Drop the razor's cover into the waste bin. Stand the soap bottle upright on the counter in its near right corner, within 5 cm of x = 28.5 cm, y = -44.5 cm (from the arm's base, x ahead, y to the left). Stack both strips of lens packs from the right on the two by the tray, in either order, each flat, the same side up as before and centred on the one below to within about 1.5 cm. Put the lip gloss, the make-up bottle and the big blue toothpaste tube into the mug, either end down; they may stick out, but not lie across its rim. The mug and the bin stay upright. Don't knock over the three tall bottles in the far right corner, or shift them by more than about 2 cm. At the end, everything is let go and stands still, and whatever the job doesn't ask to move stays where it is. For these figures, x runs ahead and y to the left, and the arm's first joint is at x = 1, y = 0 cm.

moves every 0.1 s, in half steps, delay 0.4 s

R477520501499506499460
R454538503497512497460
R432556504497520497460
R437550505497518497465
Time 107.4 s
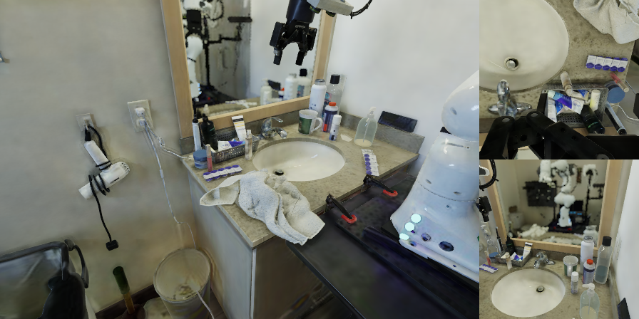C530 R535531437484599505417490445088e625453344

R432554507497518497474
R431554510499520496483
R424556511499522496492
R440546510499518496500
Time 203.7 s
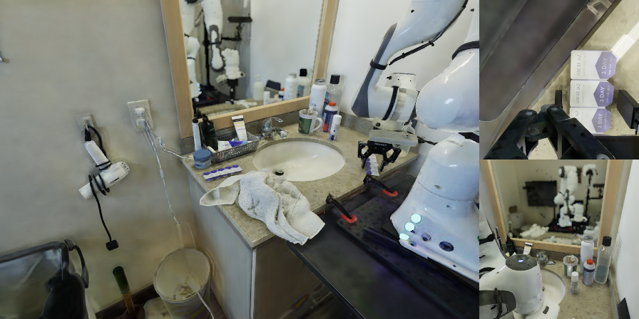C530 R628626441500600499406500534060e616461395

hold
R500498500501500499460
R500498500501500499460
R499498499500500500460
R497498500500500500460
R497498500500500500460
R497498500500500500460
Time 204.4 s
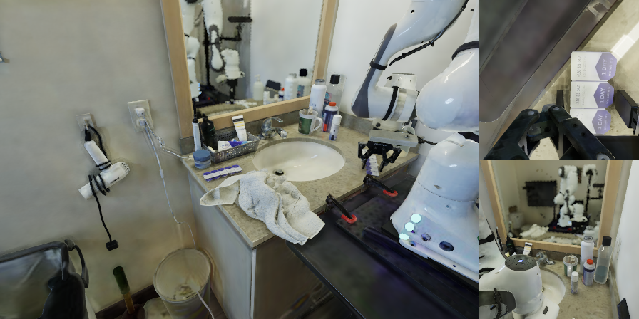C530 R628626441500600499406500534052e616461395

R497498500500500500460
hold
hold
hold
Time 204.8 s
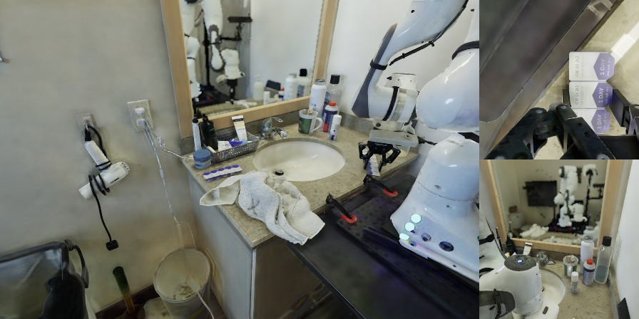C530 R628626441500600499406500534046e616461395

hold
R496458498
R496418498
R469388495499504501490
R438372490500510506490
R412398485501514507490
R403430481500518506490
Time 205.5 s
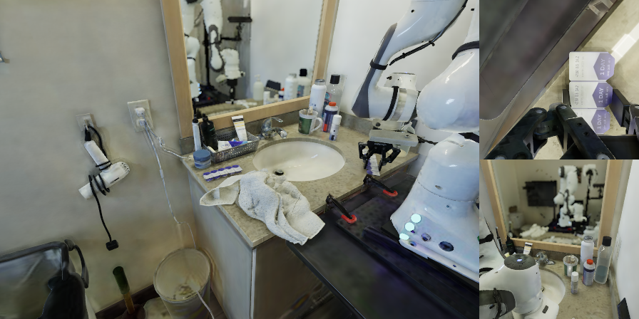C530 R628624441501600499406501533046e616460392

R403460481500518503490
R433480484497514500490
R435490490496514498490
R432494493496516498490
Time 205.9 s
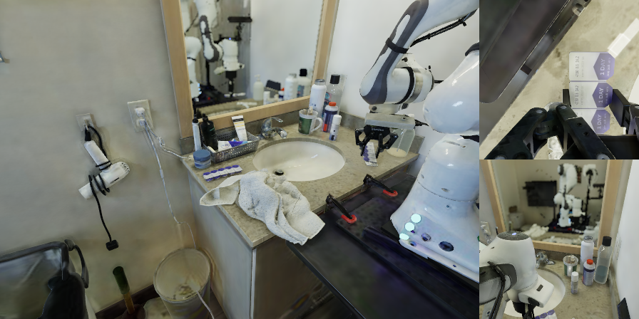C530 R619610442500600499407500536046e619454375

R421494495496516498490
R436494497497514500490
R432494499497514500490
R428494503496516501490
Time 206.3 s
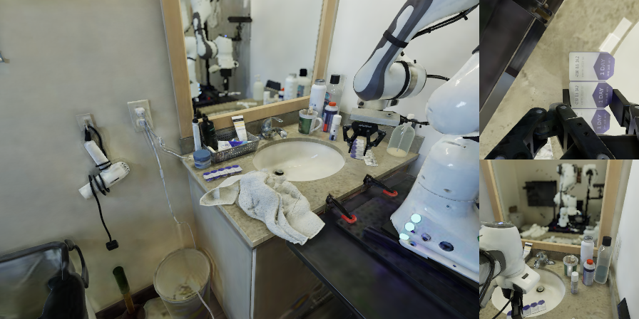C530 R607607439499600500410499543046e619452368

R415494503496518501490
R432496504496516501490
R427500505496516498490
R425502505493516498490
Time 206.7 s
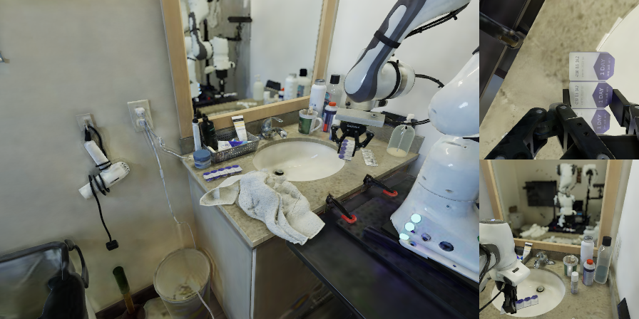C530 R596607438499600500412499547046e616452368

R410504504493518498490
R429506507493514498490
R425508505493516498490
R422508505493518498490
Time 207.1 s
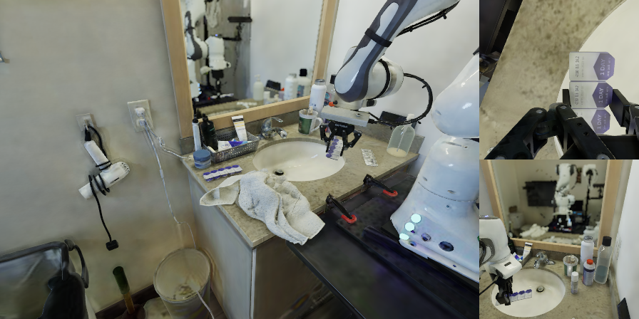C530 R585605437497600501415497553046e614452368

R409508503493518498490
R426508504493514498490
R423508504493516498490
R419510505493518498490
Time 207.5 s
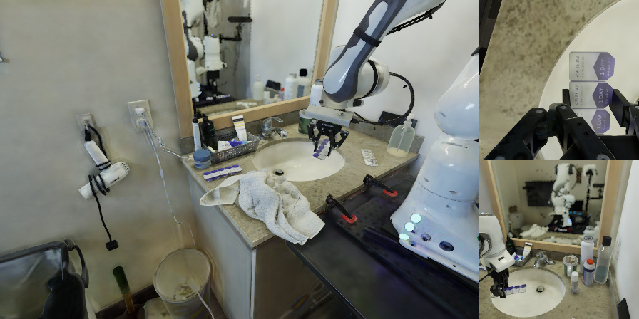C530 R573605436497600500419497558046e611453369

R408508504493518498490
R423510504493514498490
R420510504493514498490
R418512503493516498490
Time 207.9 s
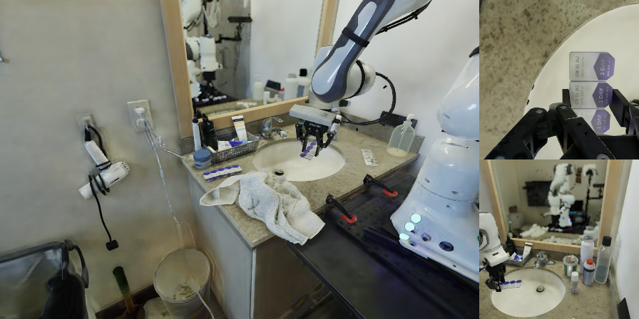C530 R562604436497600501422497563046e607453371

R406510503493518498490
R423512504493516498490
R419512502492516497490
R418514503492516497490
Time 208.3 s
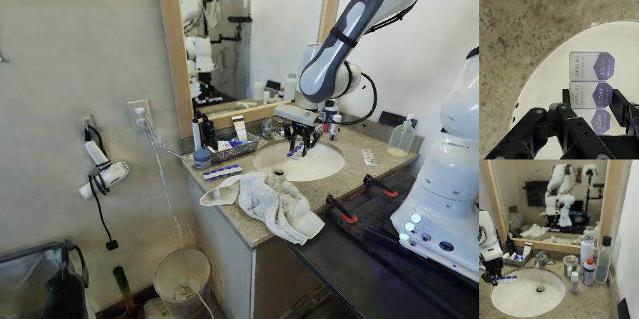C530 R551604435496600501426497568046e603454374

R405512504492518497490
R423514504495514497490
R420514504495514497490
R418516503493516495490
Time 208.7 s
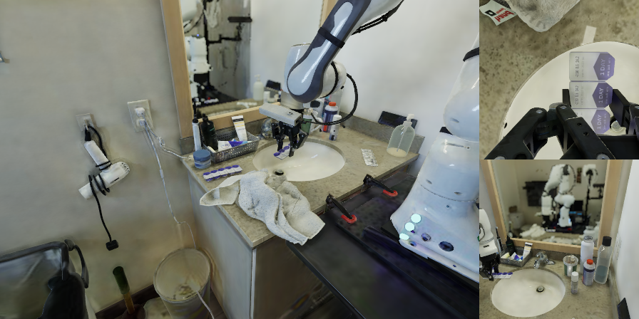C530 R541604435495600500430496572046e599456376

R408514504493516495490
R426514507495512494490
R423516507496514496490
R419518508496514496490
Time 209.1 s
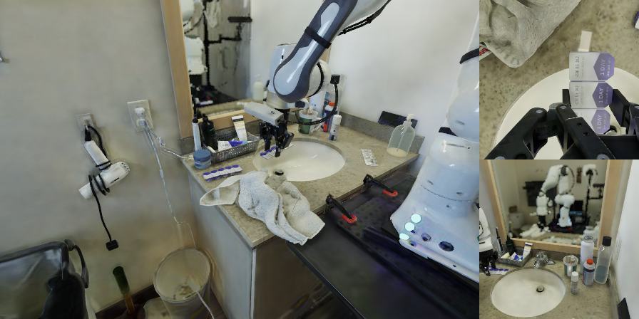C530 R527603434494600500436497577046e594458378

R410518507496516496490
R429518507495512494490
R424518508495514494490
R420518509495514494490
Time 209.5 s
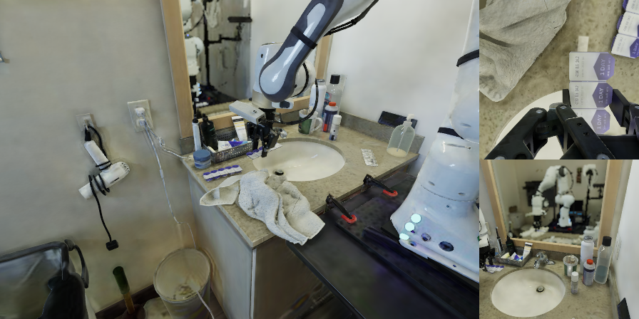C530 R516603433493600499441497581046e589460380

R409518508496516493490
R427518508498514494490
R423526509498514494490
R421534511498516494490
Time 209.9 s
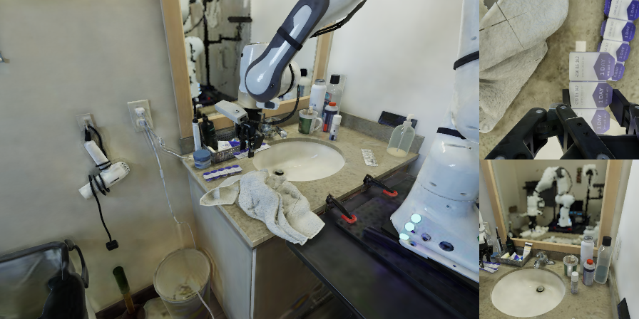C530 R506603432493600499445497584046e584462382

R413536513496518493490
R434536516496514493490
R445552516498512494490
R458566519499510493490
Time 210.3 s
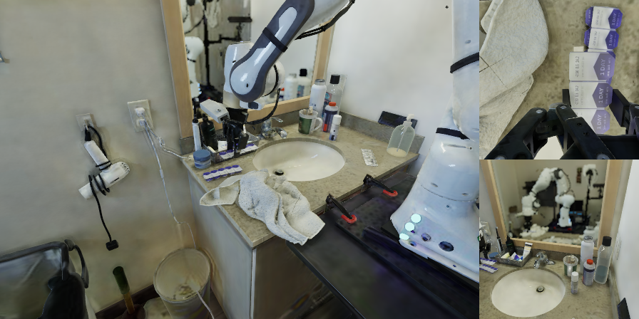C530 R492602430492600498452498587046e578466384

R472562520499508493490
R479566519499506493490
R485566519500504494490
R490564519
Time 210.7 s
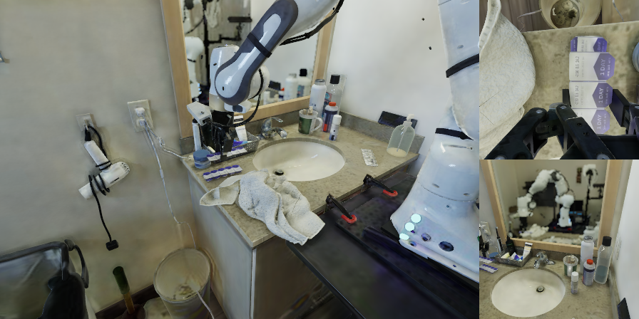C530 R482604430492600498456498590046e572470385

R493552519
R493548519
R496544520
R497544518
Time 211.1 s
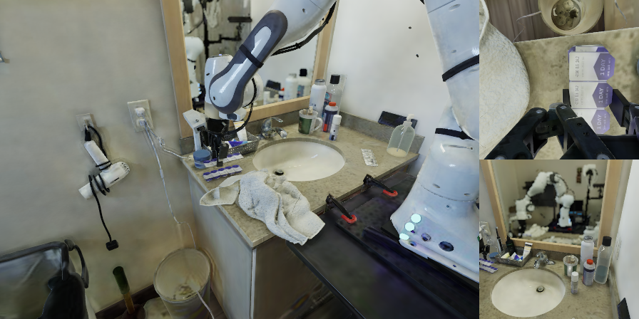C530 R479611430493600497458500591046e567475387

R497544518
R499544517
R499544517
R499542517
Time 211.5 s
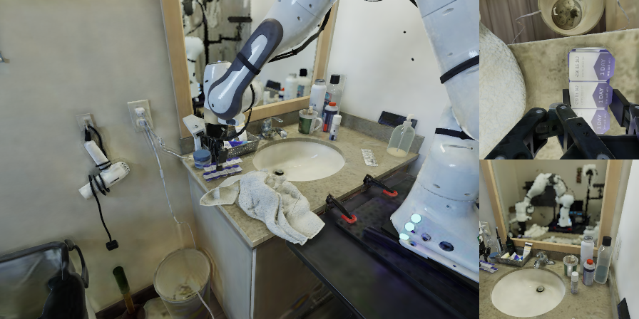C530 R478615430494600496459501591046e565478389

R499536517
R499530517
R499524517
R499522517
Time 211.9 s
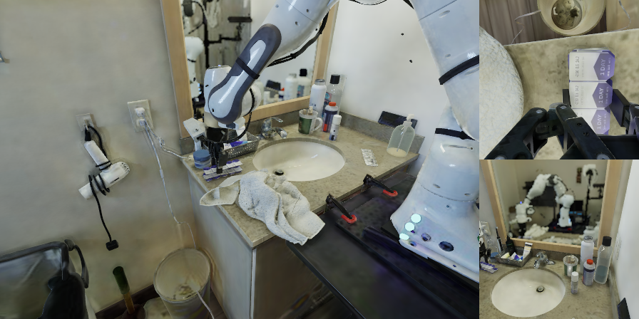C530 R478618430494600496459501591046e564480389

R499520514
R498516510
R498510504
hold
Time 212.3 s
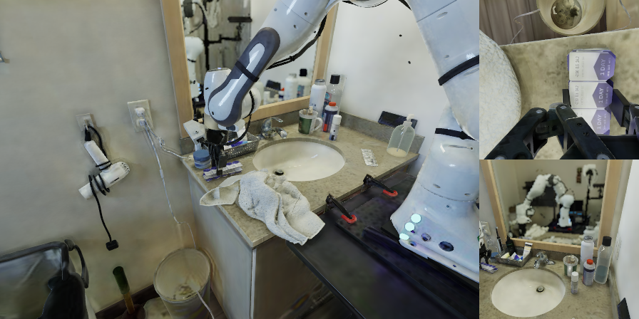C530 R478620430494600497459500591046e563481390

hold
R501496499
R503498497
R504498499
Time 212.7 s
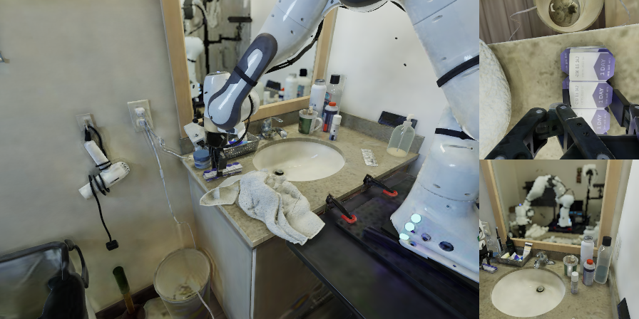C530 R478623432495600498460500591046e562483391

R504498499
R504498499
R504498499
R503498497
R503498497
R503498497
R503498497
R503498497
R503498497
R503498497
R503498497
R503498497
R503498497
R503496497500500500514
R503496497500500500510
R501496499500500500510
R500496500500500500505
R500460503
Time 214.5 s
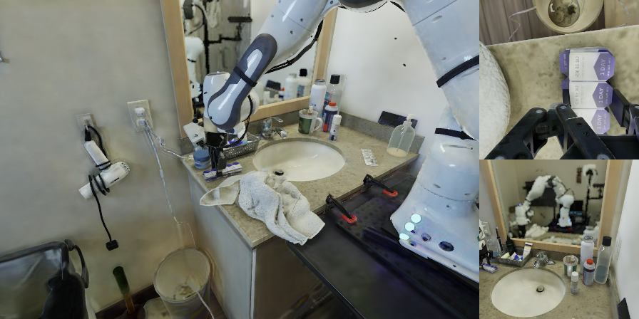C530 R478623432495600498460500591046e561483391

R500426503
R507394507
R515376511
R528378526497502500500
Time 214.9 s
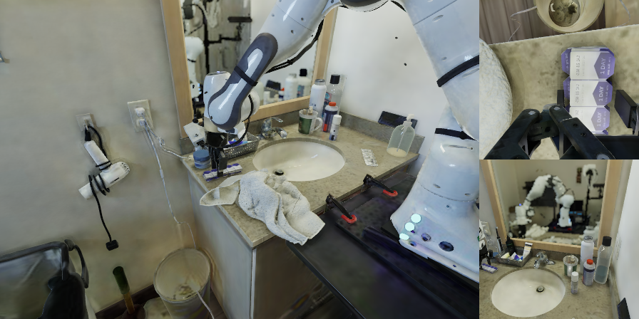C530 R478622432495600498460500591056e562483390

R540388539497504503500
R550416554494510511500
R557442564493516519500
R552466556492514521500
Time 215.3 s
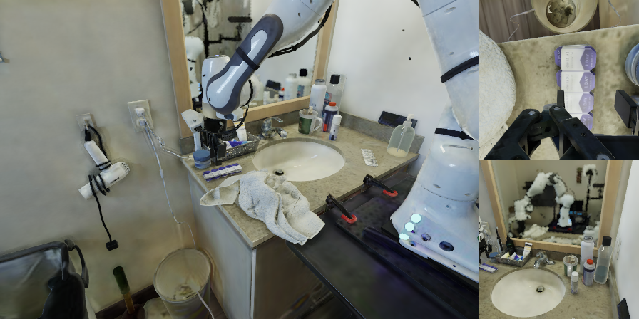C530 R477609434494600499460499592056e567476388

R550484560494516524500
R544496562496516525500
R540500563496516525500
R542504569496514525500
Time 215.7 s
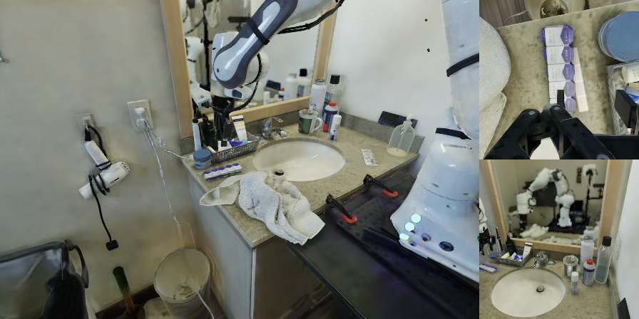C530 R484595442489599499466498594056e575469386

R542504575497514527500
R538504573497514527500
R539506575498514525500
R538506576498514525500
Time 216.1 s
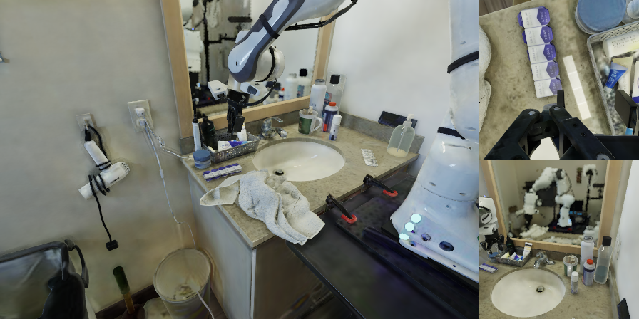C530 R492594452479598498476497597056e581467388

R534508572499514523500
R521508557500510518500
R512510550499508517500
R504510544500506516500
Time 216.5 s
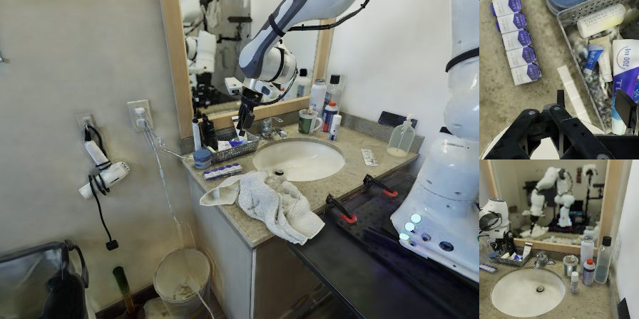C530 R500595463469595499485496599056e585467392

R503512543499506514500
R503512543501506513500
R499512541501506513500
R495512537501504513500
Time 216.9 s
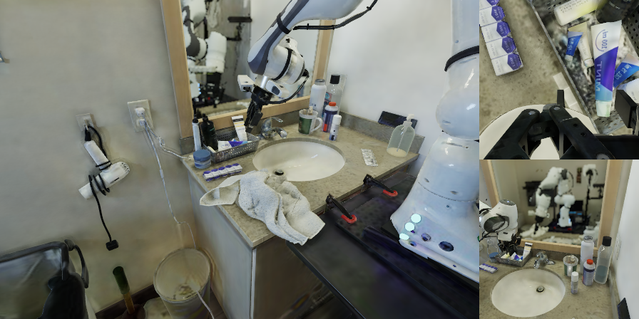C530 R507595470462592500492497600056e588467395

R492510536501504510500
R491510535501502510500
R489510536501502510500
R488508535502502511500
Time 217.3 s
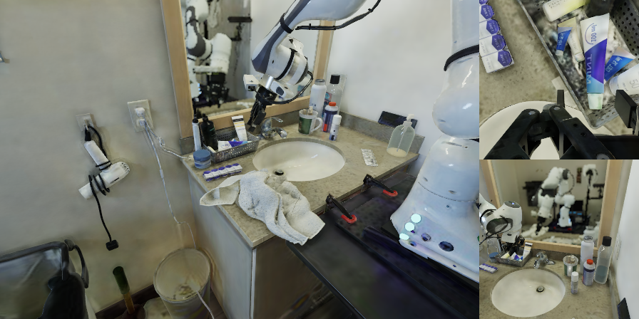C530 R510596474458591501496497600056e590467397

R485508532501502510500
R483508529502500509500
R480508526501500507500
R479506524501500507500
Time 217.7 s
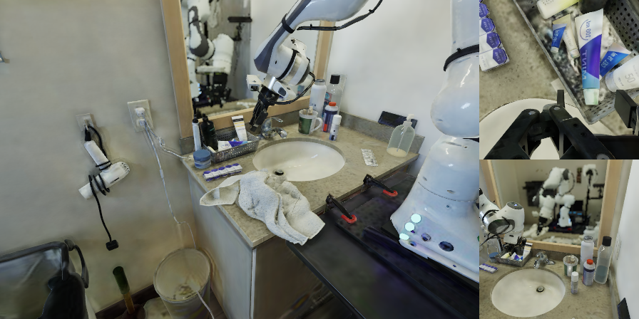C530 R512596476457590501497497600056e591467398

R479506524501500507500
R479506524501500507500
R482506522501500507500
R488508516
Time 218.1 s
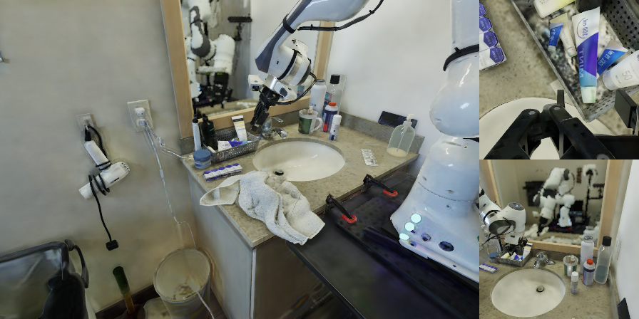C530 R512596477456590502498497600056e591468399

R492506509
R497502503
hold
R502494496
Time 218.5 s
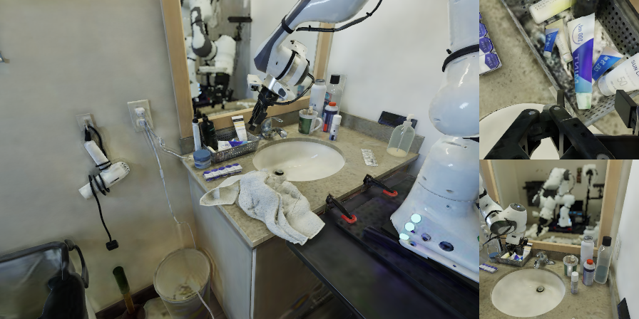C530 R510597479454589502499497600056e591469401

R502494496
R504496496
R504496496
R504496496
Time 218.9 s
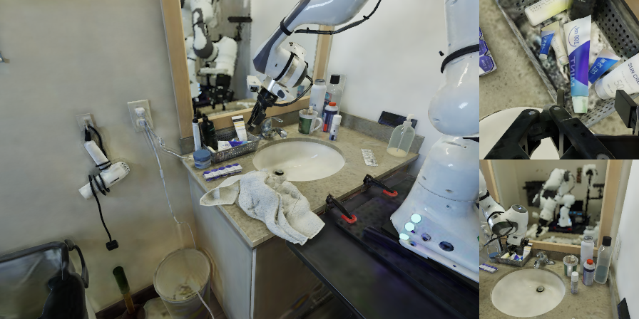C530 R509598480453588502498497600056e590470402

R504496496
R504496496
R504496496
R504496496
R504498496
R504500496
R504500496
R503500497
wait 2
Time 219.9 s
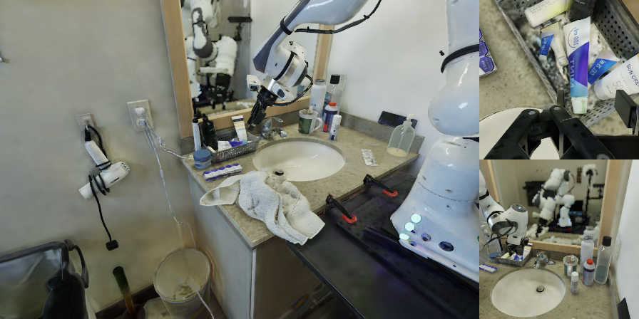C530 R509597480452588502498496600056e591470402

hold
hold
R486526502500500500484
R470552505500500500484
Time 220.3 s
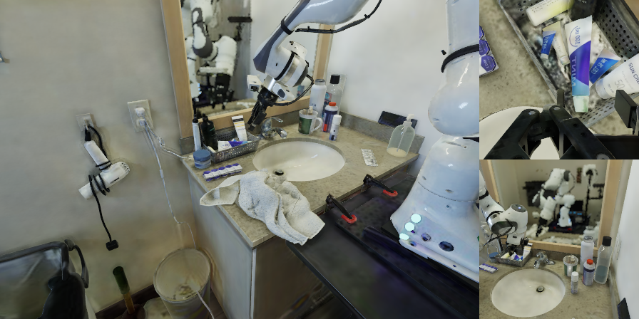C530 R510597480453588502498497600056e591470402

R464560505500500500487
R451574511
R444574515
R441568520
R445560522
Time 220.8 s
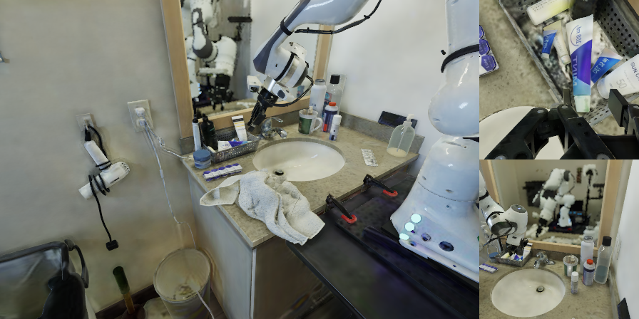C530 R509599479453588502499497600041e590471402

R452554521
R461546519
R465542518
R471534515
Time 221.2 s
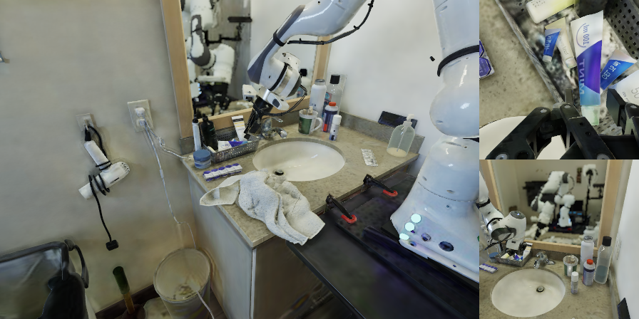C530 R506606478454589502498497600039e587475406

R472532514
R474532513
R474532513
R474534513
